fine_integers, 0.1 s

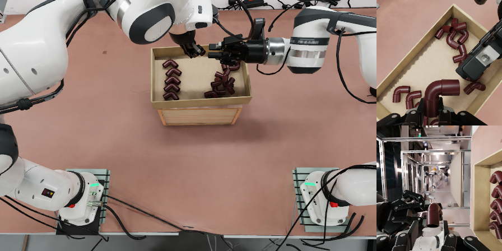R 421 -33 407, 3 100 1, -3 1 -100, 40. L 422 42 401, 15 -14 -98, -71 -70 -1, 23. Camera -55 34 1047, 32 2 -95, -1 -100 -2
42088,-3345,40680,-15587,432,-18,4048,42184,4219,40124,28173,-11818,2936,2286

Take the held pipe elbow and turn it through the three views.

42095,-2976,40579,-15593,324,-183,4053,42234,4132,40222,28163,-11810,2940,0
